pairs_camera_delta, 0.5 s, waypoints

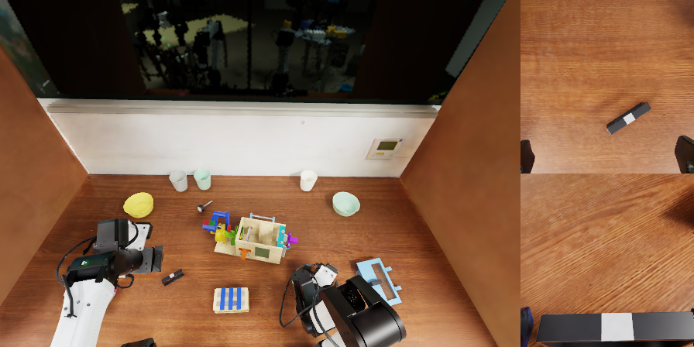R 227 369 845, 50 -17 85, 80 46 -38, 90. L -339 249 697, -4 25 97, 100 0 4, 84. Camera 886, 3 -69 -73

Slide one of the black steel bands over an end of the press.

R: position x=+1 y=+6 z=+3 rotation rx=-2.4 ry=-0.7 rz=-1.5 grip=+1 | L: position x=+0 y=+0 z=+0 rotation rx=+0.0 ry=-0.1 rz=+0.2 grip=+1
